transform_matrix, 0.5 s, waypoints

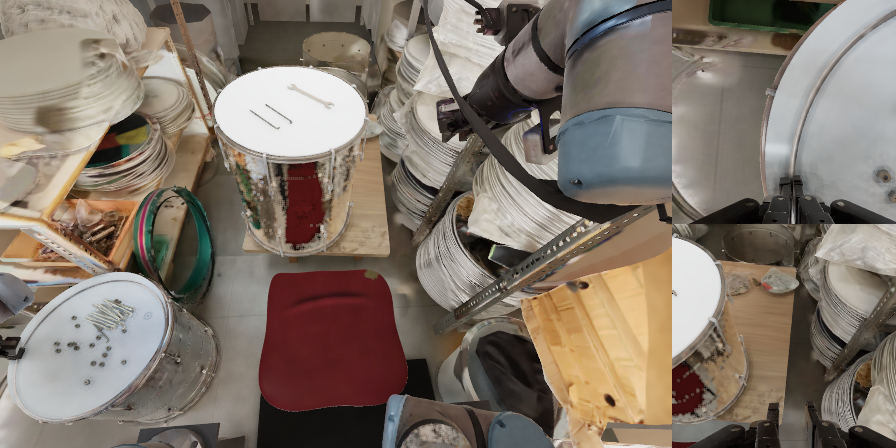R 444 -239 484, 50 0 -86, 0 -100 0, 24. L 249 724 16, 0 0 -100, 7 -100 0, 4. Camera 68 -1 771, 57 -7 -82, -7 -100 4
right matrix: 0.864 -0.001 0.504 0.444 0.002 -1.000 -0.004 -0.239 0.504 0.004 -0.864 0.484; gripper: 0.024
left matrix: 0.997 0.071 0.000 0.249 0.071 -0.997 -0.003 0.724 0.000 0.003 -1.000 0.016; gripper: 0.004

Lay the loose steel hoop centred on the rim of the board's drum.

right matrix: 0.864 -0.001 0.503 0.444 0.001 -1.000 -0.004 -0.239 0.503 0.005 -0.864 0.484
left matrix: 0.997 0.071 -0.002 0.249 0.071 -0.997 -0.005 0.717 -0.003 0.005 -1.000 0.083; gripper: 0.000
